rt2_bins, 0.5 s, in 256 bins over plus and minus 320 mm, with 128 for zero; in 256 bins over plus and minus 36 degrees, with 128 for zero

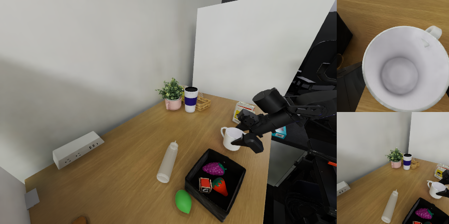R 503 89 285, 63 13 -77, 21 -98 1, 68. Camera 491 538 652, 54 -66 -53, -79 -61 -4

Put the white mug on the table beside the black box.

0 128 128 121 128 128 128 83
